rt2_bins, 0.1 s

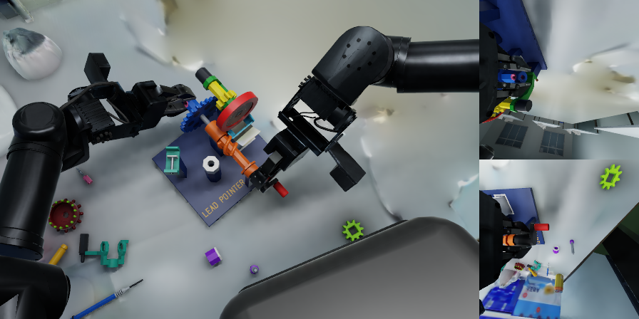R 295 -56 147, -22 60 -77, -27 72 64, 23. L 508 31 144, 13 -77 -63, 20 -60 77, 26. Camera 164 42 907, 23 -9 -97, -36 -93 0

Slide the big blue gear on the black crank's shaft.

0 128 128 128 128 128 128 255 126 127 128 128 128 128 254
